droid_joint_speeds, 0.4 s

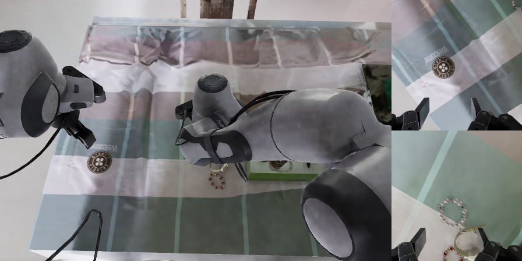R joints 16 23 13 -124 -6 146 2, 488 -23 69, -1 3 -100, 51 -86 -3, 75. L joints 6 -19 -6 -144 -2 125 36, 426 308 256, 0 0 -100, -58 -82 0, 63. Camera 69 -7 964, 48 1 -88, 3 -100 0

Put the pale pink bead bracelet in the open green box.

[0.04, 0.07, -0.01, 0.04, -0.04, 0.02, 0.06, 0.16, 0.00, 0.00, 0.00, 0.00, 0.00, 0.00, 0.00, 0.30]
